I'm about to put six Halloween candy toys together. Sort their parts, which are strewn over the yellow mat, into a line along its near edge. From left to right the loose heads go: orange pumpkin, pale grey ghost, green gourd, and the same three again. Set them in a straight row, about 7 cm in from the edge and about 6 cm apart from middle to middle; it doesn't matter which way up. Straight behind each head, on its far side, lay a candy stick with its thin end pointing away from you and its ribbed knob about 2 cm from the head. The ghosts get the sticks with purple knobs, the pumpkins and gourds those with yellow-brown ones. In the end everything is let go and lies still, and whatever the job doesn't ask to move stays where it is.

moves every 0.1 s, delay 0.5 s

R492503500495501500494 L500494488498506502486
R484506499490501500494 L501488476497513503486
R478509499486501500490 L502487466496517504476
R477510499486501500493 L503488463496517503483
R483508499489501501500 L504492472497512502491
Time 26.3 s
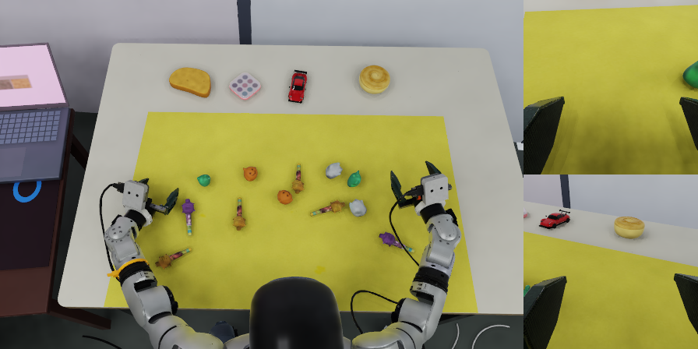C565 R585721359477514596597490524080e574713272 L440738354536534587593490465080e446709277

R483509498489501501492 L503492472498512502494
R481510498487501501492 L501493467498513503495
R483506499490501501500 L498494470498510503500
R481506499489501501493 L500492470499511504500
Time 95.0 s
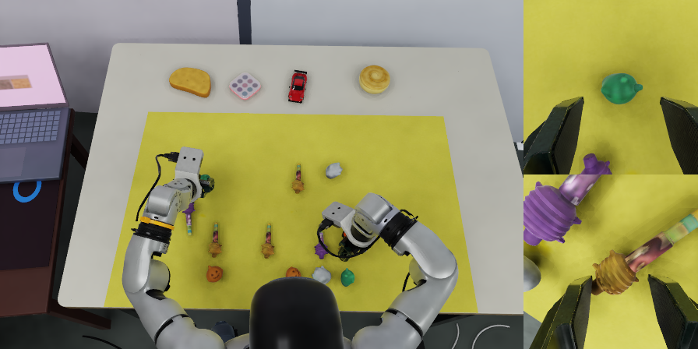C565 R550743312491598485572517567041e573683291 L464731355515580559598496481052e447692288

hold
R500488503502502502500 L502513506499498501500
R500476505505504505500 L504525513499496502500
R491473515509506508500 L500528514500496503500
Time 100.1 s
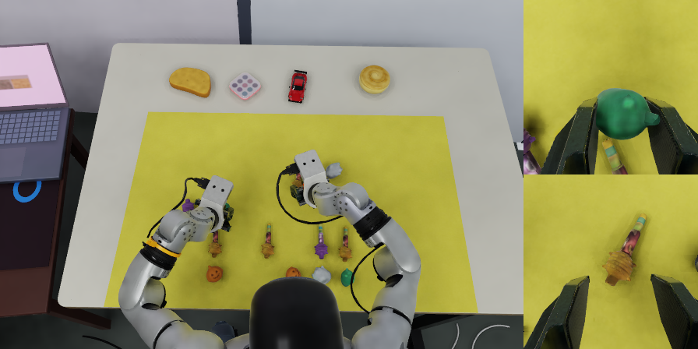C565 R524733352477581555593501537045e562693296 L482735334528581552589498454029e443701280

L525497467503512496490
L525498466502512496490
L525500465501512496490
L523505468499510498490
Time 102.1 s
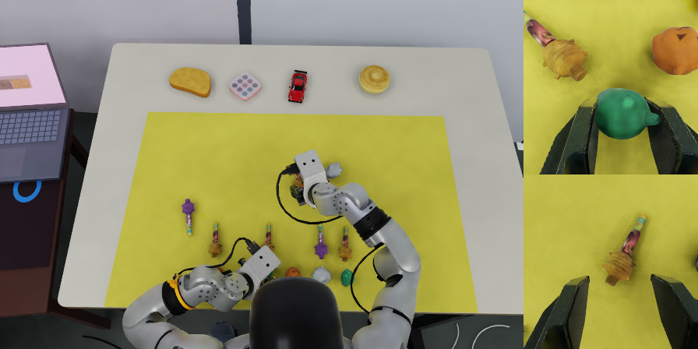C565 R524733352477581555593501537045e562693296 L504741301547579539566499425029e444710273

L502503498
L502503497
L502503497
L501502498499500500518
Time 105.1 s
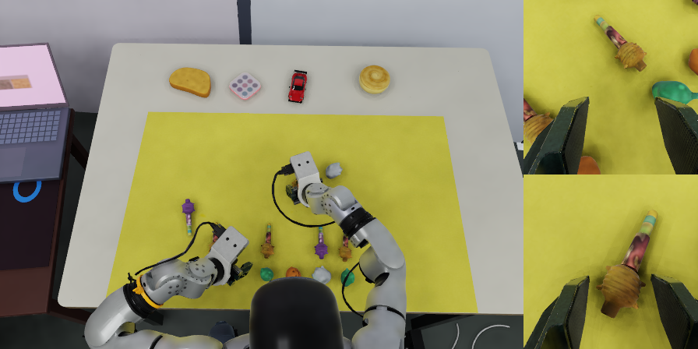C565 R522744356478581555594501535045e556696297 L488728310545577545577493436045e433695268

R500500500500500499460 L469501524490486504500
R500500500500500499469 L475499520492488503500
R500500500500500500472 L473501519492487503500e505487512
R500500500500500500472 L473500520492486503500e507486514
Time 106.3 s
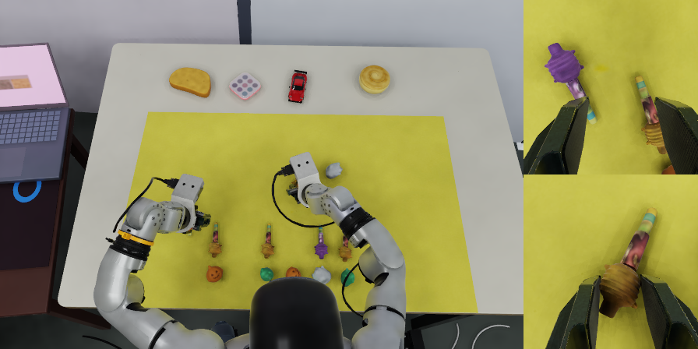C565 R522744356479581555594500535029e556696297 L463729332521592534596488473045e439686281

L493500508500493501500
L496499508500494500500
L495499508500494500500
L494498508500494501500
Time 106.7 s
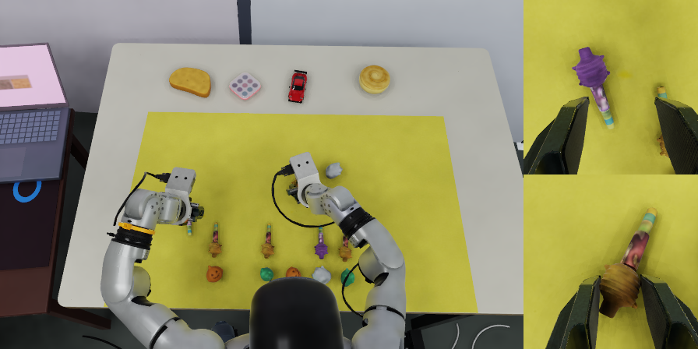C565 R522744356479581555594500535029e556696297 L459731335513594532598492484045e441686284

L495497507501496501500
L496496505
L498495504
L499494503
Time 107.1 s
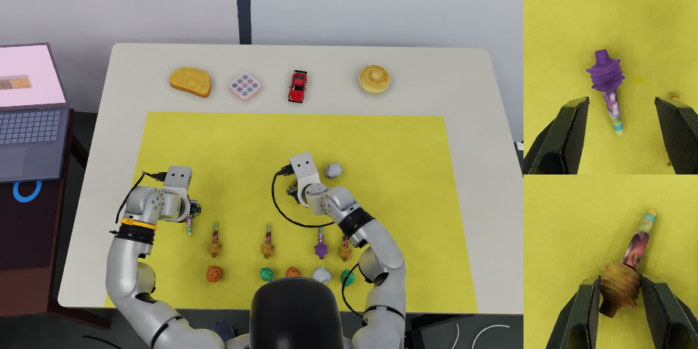C565 R522744356479581555594500535029e556696297 L458733336511595530599492490045e443686286

L500494503
L500494503
L499495503
L499496502
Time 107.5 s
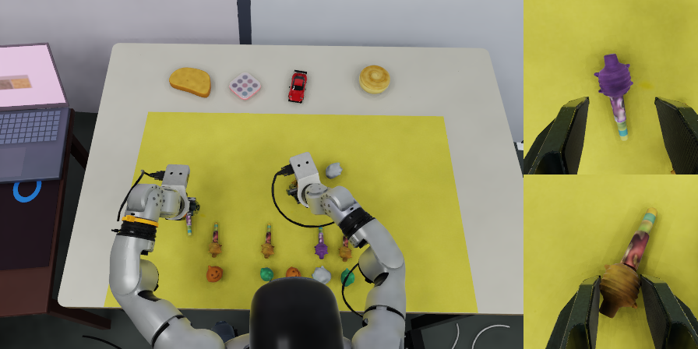C565 R522744356479581555594500535029e556696297 L456733337508595530600494493045e444686287

L499498501
hold
hold
hold
hold
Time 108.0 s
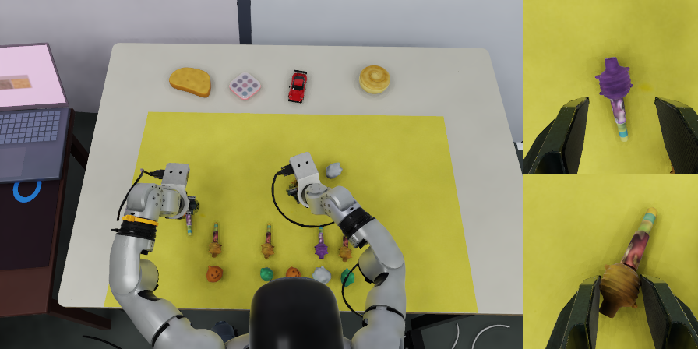C565 R522744356479581555594500535029e556696297 L456732338508595531600494493045e444686287

R500488498501499501490
R500476495
R496472483501498503490
R492475472502497504490
R490483463504496506490
R489488460505496507490
R489489460507496508490
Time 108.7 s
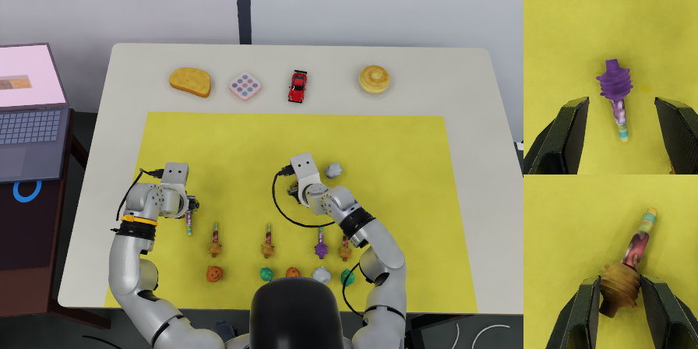C565 R523742356480581555593499536029e558697296 L456732338508595531600494493045e444686287

R489488462509497508490e515527473
R492490474507498506490e507522480
R494490476507500505490
R498492473506502503490
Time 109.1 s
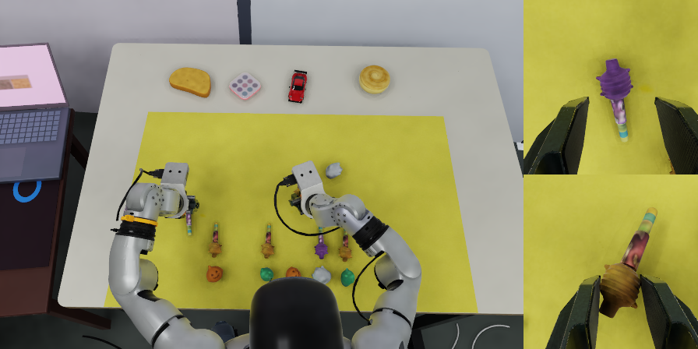C565 R522738344475579556592502539029e565700292 L456732338508595531600494493045e444686287

R496496468504501504490
R496499472502501503490
R497504476499501502490
R497507479498501501490
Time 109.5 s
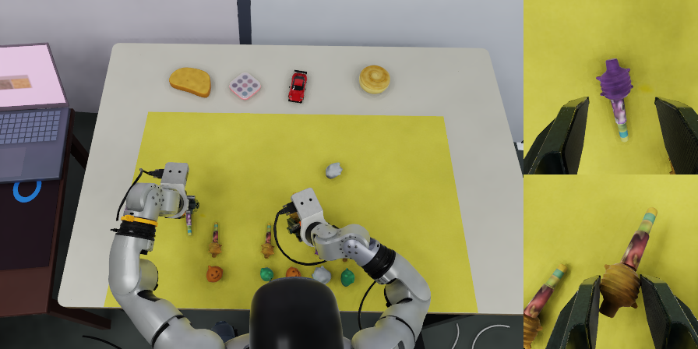C565 R519736330468574560591505542029e570708283 L456732338508595531600494493045e444686287

R497508481497500501490
R497507484497500501490
R499504489
R499506493
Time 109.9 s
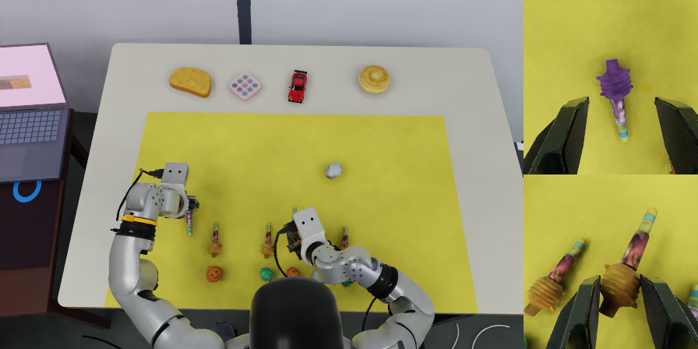C565 R518737322467572562591506541029e572711278 L456732338508595531600494493045e444686287

R500508495497501501490
R501510496497501500490
R500511497497501500490
R500509497
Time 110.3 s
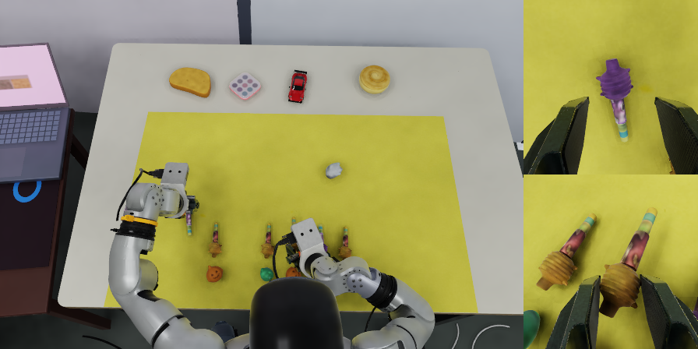C565 R518739317467573560591508541029e572713275 L456732338508595531600494493045e444686287

R501506497
R501504497498501500490
R501504497e497505496
R501504497e497506496
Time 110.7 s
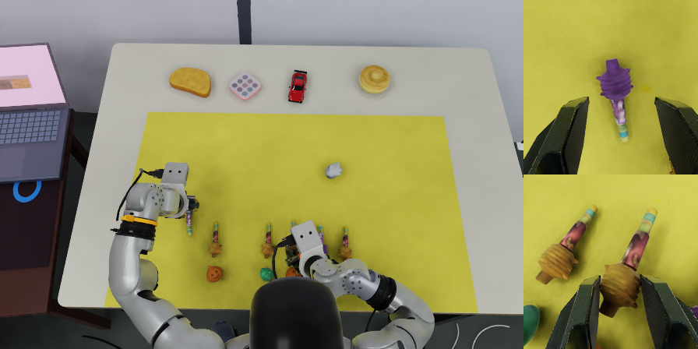C565 R518741316467574558591508541029e572714274 L456732338508595531600494493045e444686287

R501503498
R502502500
R501502500
R501502499
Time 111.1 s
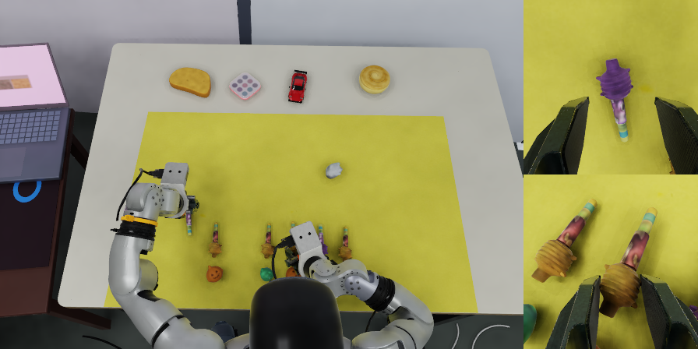C565 R517742316468575558591508540029e572714274 L456732338508595531600494493045e444686287

R500502500
hold
R500501500500500500514
R500501499500500500514
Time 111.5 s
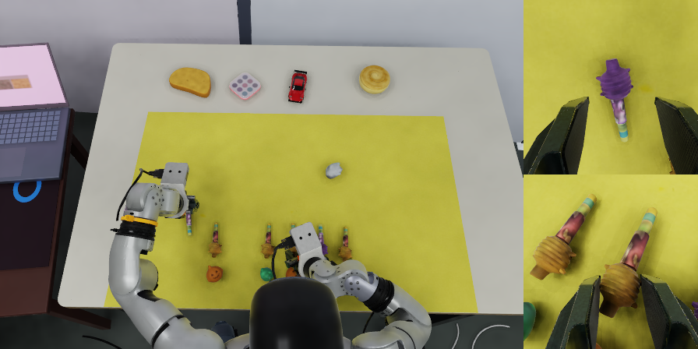C565 R518743315468576557591509540029e571715273 L456732338508595531600494493045e444686287

R500500500500500500512
hold
hold
hold
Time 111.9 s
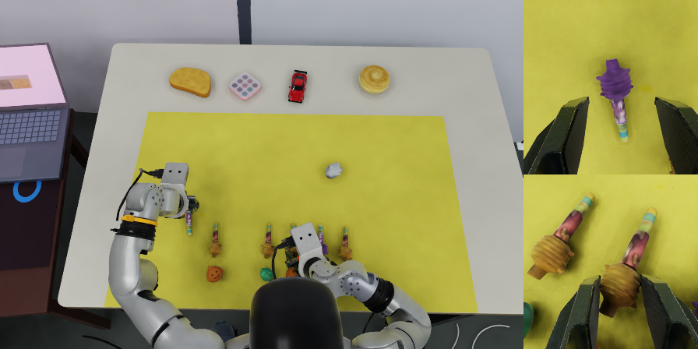C565 R518743315468576557591509539035e571716273 L456732338508595531600494493045e444686287

hold
hold
hold
hold
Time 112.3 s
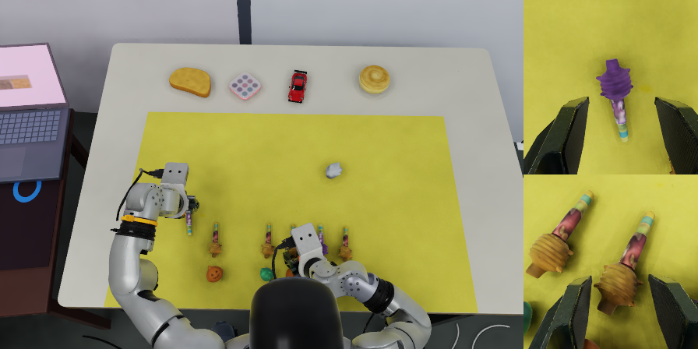C565 R518743315468576557592509539042e571715272 L456732338508595531600494493045e444687287

hold
R503487497505501501500 L499512503500496502500
R506474494509503502500 L499525505500492505500
R512472505510505501508 L499527506501492504500
R517477519509507500508 L501520504501495502500
R521483528508508498500 L500514504501497501500
R522489533504509497506 L500511502
R522494536501509496506 L499508501
R523498537498509495500 L500506500
R517502523497506497500 L501505500
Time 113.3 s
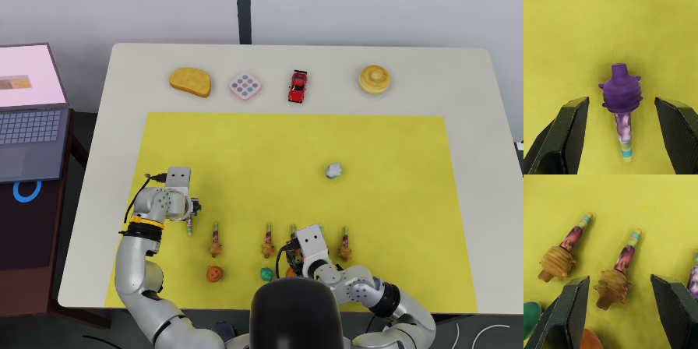C565 R521735318470568567593505536049e573714273 L456740339502595532600497501045e445690287

R517502524497506497500 L501504500e503506501
R519502529498507496500 L501503499
R522500535499509495500 L500502499
R523503535500509495500
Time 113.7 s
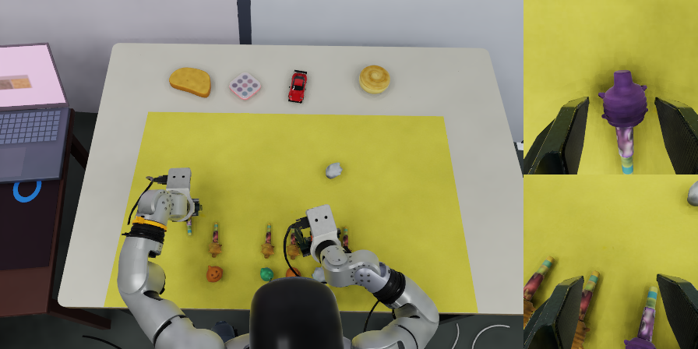C565 R529731331481567572597499526054e573710278 L455742340501595533600498503045e446692288

R523503535501509495500
R518502526501507496500
R516501523501507496500 L501501500500500501460
R515500522501506496500 L501501500500500500460
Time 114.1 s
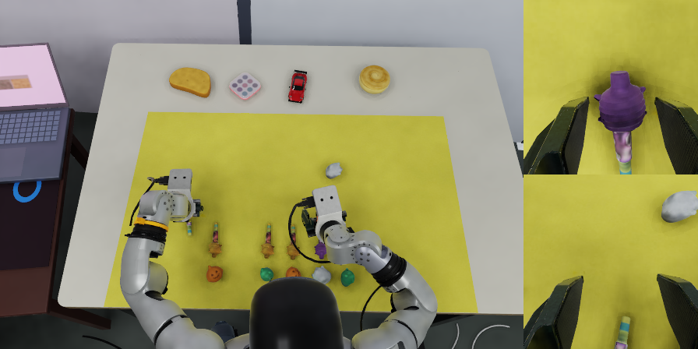C565 R533731340488569572598496520054e572707282 L456743340502595532600497503045e446693288

R512499517501505497500 L501501500500500500468
R511500515500504497500 L501500500500500500475
R509499514500504498500 L500500500500500500475
R510497515500504498500 L501501499500500500475
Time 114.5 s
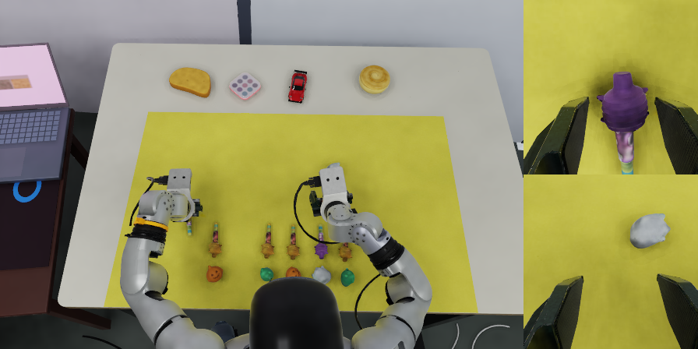C565 R539732349497569573599492512054e570704286 L456743340501595532600498503032e446693288

R508498510500503498500
R507498509500502498500
R506498509500502498500
R507498509500503498500
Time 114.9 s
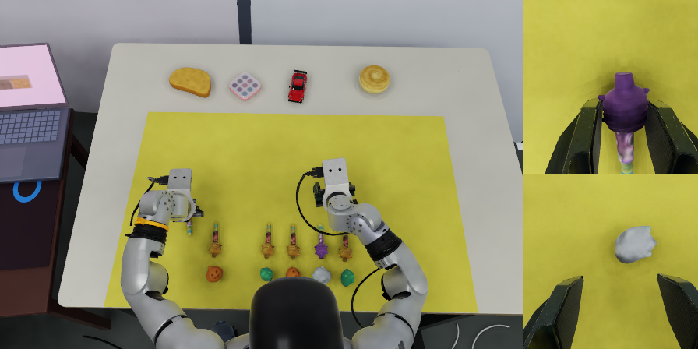C565 R541733355502569572599490507054e568703289 L456743340500595532600499503025e446693288

R506498509500503498500
R507497509
R506497508
R504497505
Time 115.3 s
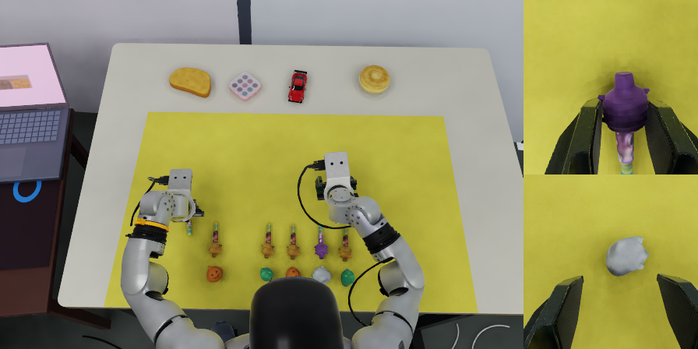C565 R543733358505570571599488505054e566701291 L456743340500595533600499503025e446693288

R503496504
R502495503
R502496503
R501495503
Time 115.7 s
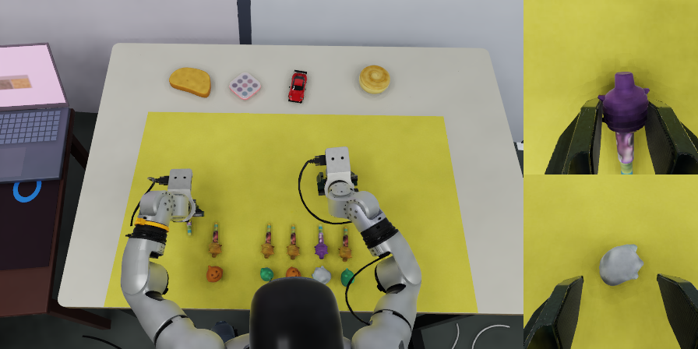C565 R544733360507571571599487503054e565700292 L456743340500595533600499503025e446693288

R502496503
R502498502
hold
hold
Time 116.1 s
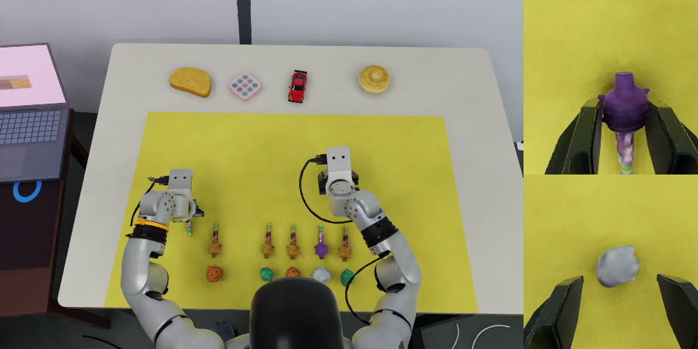C565 R545733361507570571599487503054e564700293 L456743340500595533600499503025e446693288

hold
L500493500500506500490
L501487500500511500490
L501484500500518502490
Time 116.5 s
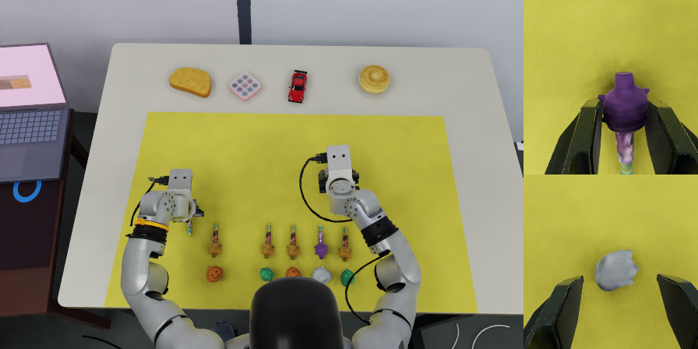C565 R545733361508570571599486503054e564699293 L456743340500595533600499503025e446693288

L500483501501520502490
L501487498501523503490
L503489497501523503490
L506490497501523503490
L507490498501523502490
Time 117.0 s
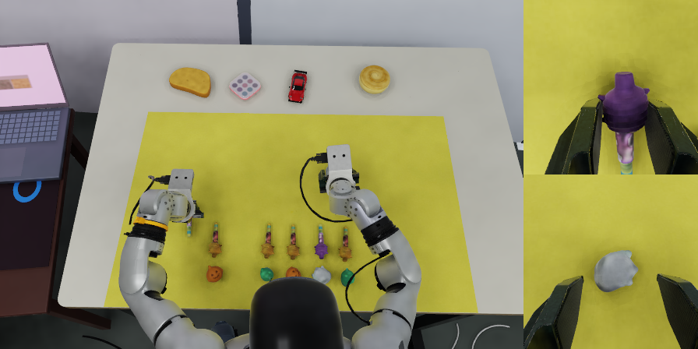C565 R545733361508570571599486502054e564699293 L457741339505595531600497492025e446691288

L507492497501523502490
L507493497502524502490
L507493497502524502490
L507493498502524502490
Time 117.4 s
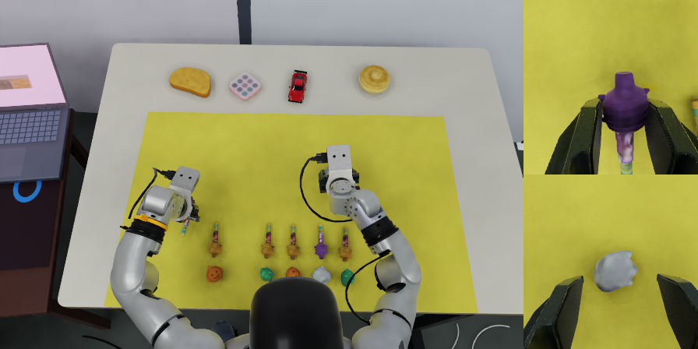C565 R545733361508570571599486502054e564699293 L459737337514595528592498462025e444685287

L507493498501523501490
L507494498501523501490
L507494498502523502490
L507494498502524502490
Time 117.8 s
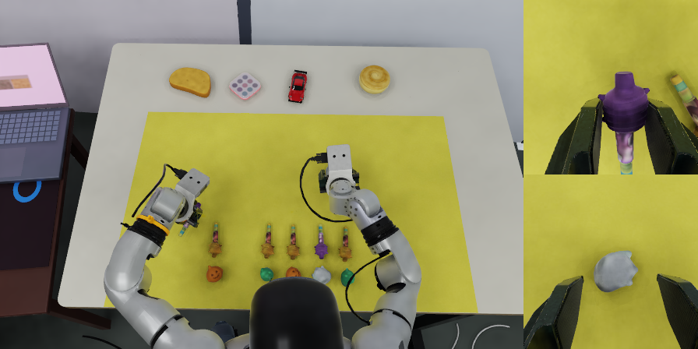C565 R545733361508570571599486502054e564699293 L462736334520595523580498440025e443682286

L507494498502524501490
L506494498502524501490
L506494498502523502490
L507494498503523502490
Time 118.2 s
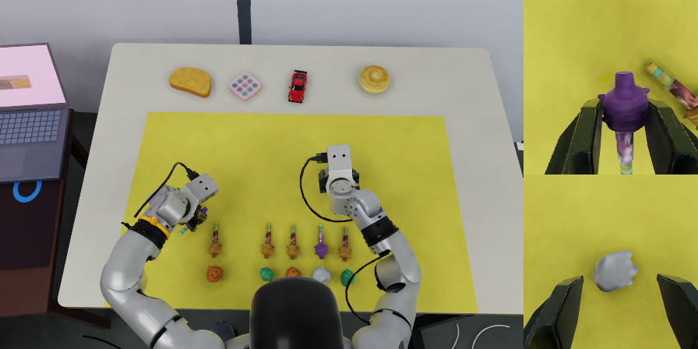C565 R545733361508570571599486502054e564699293 L465736332525596515560497420025e442680286

L507494498503523502490
L508495498502524501490
L508495498502524501490
L508495498503524501490
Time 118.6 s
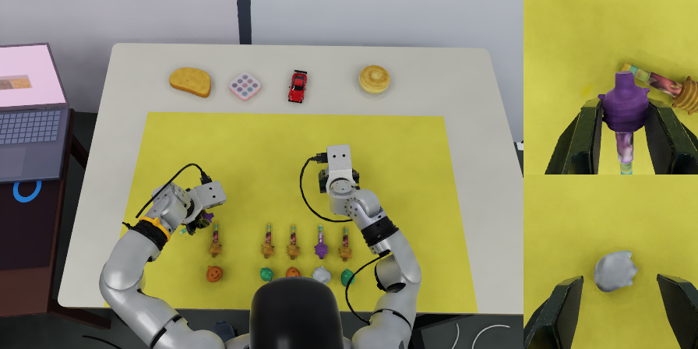C565 R545733361508570571599486502054e564699293 L468735329529596507535496407025e442679286

L507494498503524502490
L508494498503524502490
L508495499503524501490
L507495498503523501490
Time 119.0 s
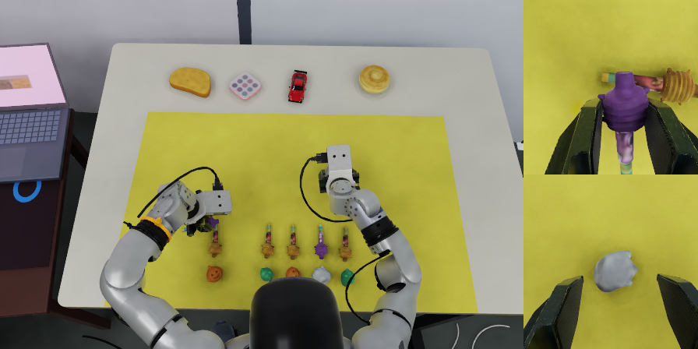C565 R545733361508570571599486502054e564699293 L471735326529596497504496400025e443679286

L508495498504523501490
L508495498504523501490
L508495498505524501490
L508495498505524501490
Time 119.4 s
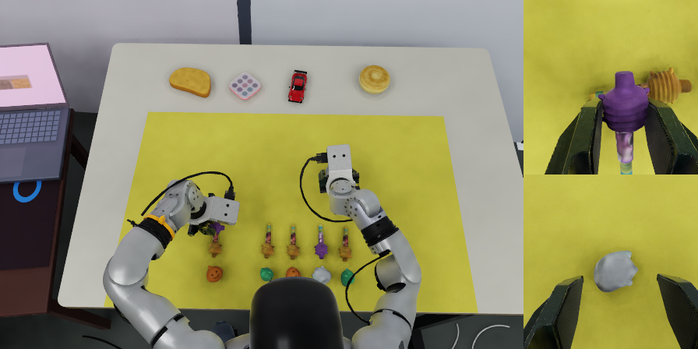C565 R545733361508570571599486502054e564699293 L474735324527596490479496402025e444680288

L508495498505523501490
L508496498505523501490
L508496498505523501490
L508496498505524501490
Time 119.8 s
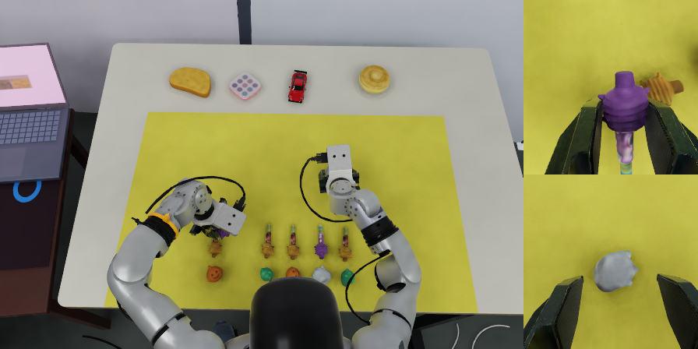C565 R545733361508570571599486502054e564699293 L477735321524596485453498412025e445680289

L508497498504524501490
L507497498504523501490
L507497498504523501490
L507497499504523501490
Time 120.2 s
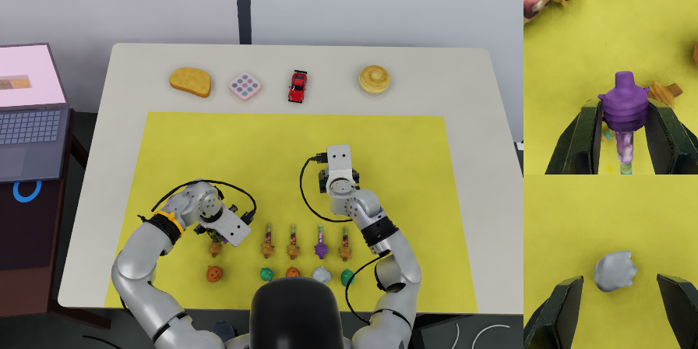C565 R545733361508570571599486502054e564699293 L480735319519597482430501428025e447681290

L507499499504523501490e511493507
L506500499504523501490e511492507
L506502498503523501490
L506503497502523501490
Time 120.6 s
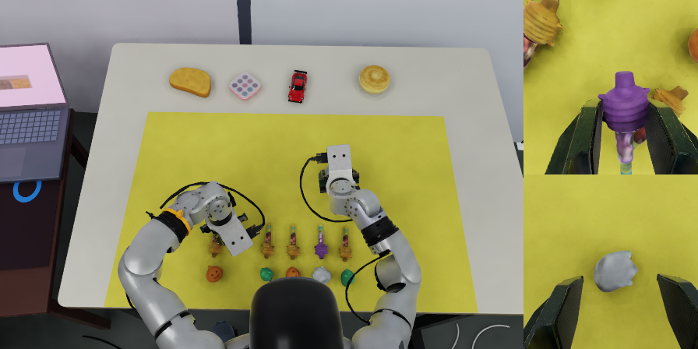C565 R545733361508570571599486502054e564699293 L483736316514597480413502451025e450681292

L505503500503522501490
L503504501503521501490
L501502503503514501490
L500502504502509501490
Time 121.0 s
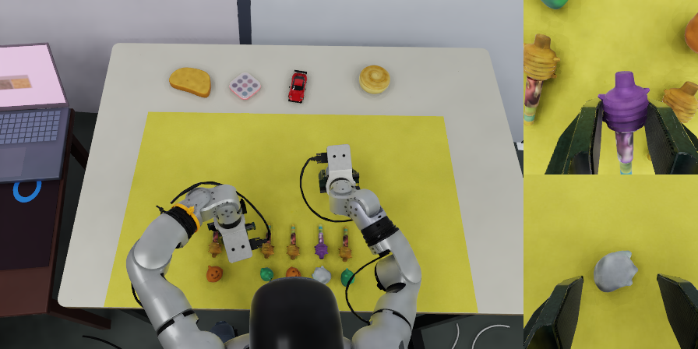C565 R545733361508570571599486502054e564699293 L486737314507598479402502478025e454680294

L501503504502506501490
L501504504501506501490
L500503505501503501490
L500502505
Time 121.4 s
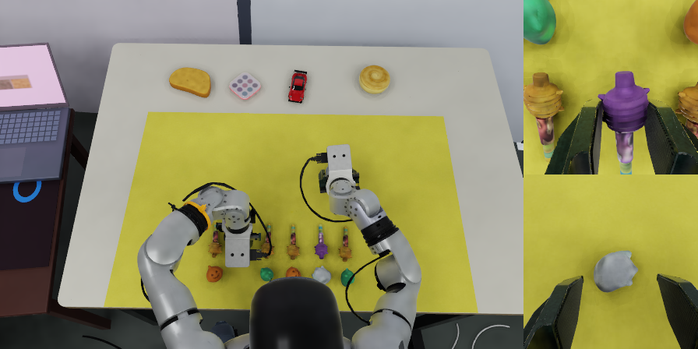C565 R545733361508570571599486502054e564699293 L487739313500598479400501504025e458682296

L500500505e503495501
L500499504e503494501
L499499504
L500499504
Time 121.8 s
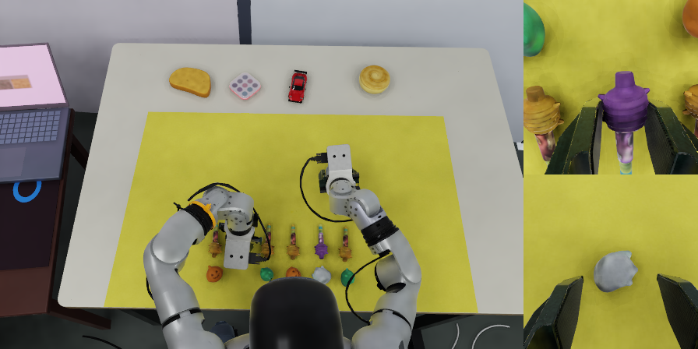C565 R545733361508570571599486502054e564699293 L487742313498598478400500510025e459683297

L500498505502500501517
L500497505502500501517
L500497504502500501514
L500498503
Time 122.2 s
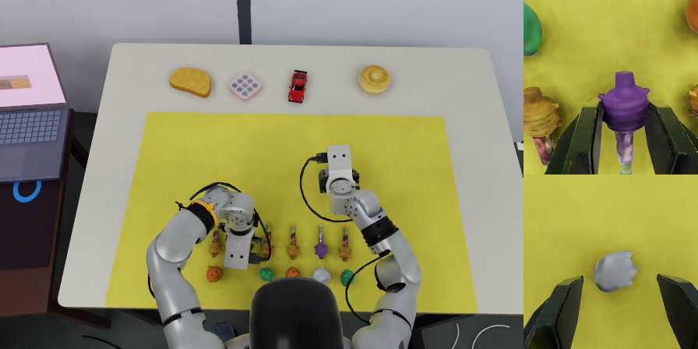C565 R545733361508570571599486502054e564699293 L487742313498598478400500509025e460683297

L500499502
hold
hold
hold
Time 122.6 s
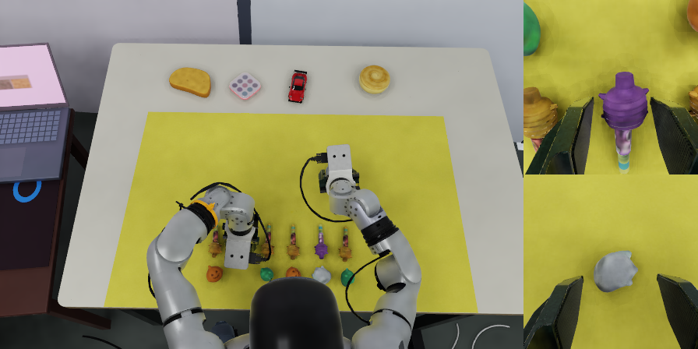C565 R545733361508570571599486502054e564699293 L488742313498598479400500510040e461683298

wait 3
R501512507499501500500 L500490501501496498500
R502524515 L500479502501492497500
R504527516 L495475504501486494500
R506524513499501498500 L491478505501483492500
R504516508 L484484507501480492507
R503510505 L483486509502480492507
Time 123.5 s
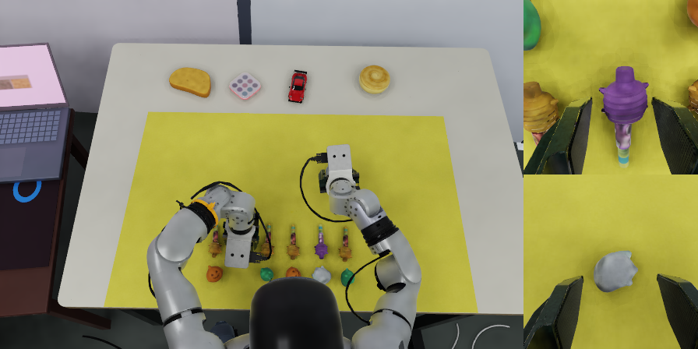C565 R545735362508570571599487502054e563699293 L487740315498598481400500507041e459681297

R502506502 L482488511502480492508
R499502501 L480490511501480493505
R498501500 L478492512501479493506
R497501500 L477493512502478494500
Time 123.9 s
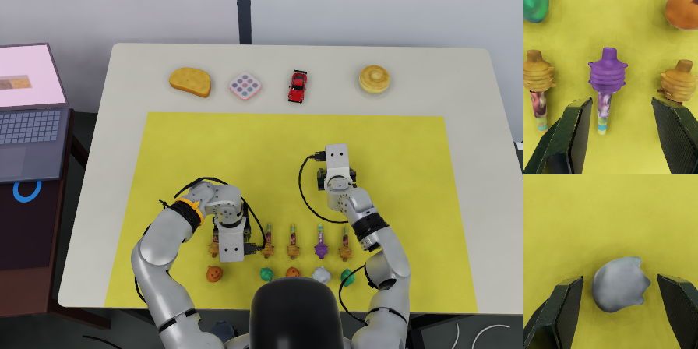C565 R546742366508571570599487501054e559700295 L482734317506599484401504489043e454677294

R497500500500499500460 L476494513502478494500
R498501500500499500460 L476494513502478494500
R499501500500499500460 L475494514503478494500
R499500500500500500471 L474494514503478494500
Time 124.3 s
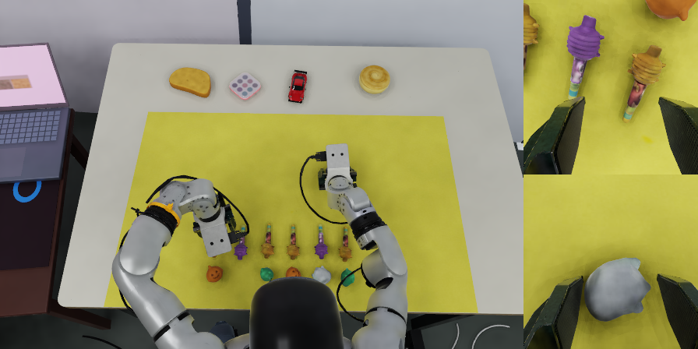C565 R547743367509571570599486501054e558700295 L474730320515598489407511466052e447675290

R500500500500500500471 L474494514504478494500
R500500500500500500471 L474494514504479494500
L483496510503485496500
L485497509504487496500
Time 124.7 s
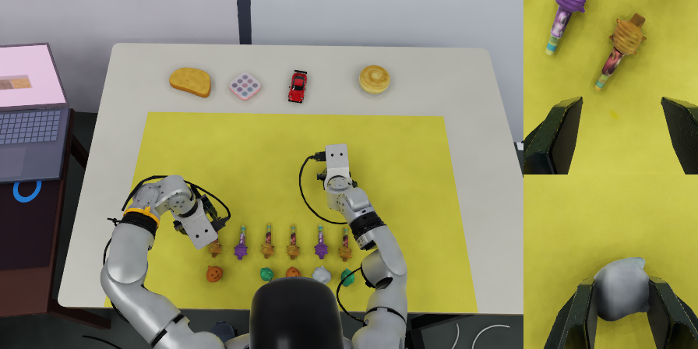C565 R546743367509571570599486502030e558700295 L465728324521598497419516444054e443675286

L485497508504486497500
L484497508504486497500
L490497506502490498500
L492498505502492498500
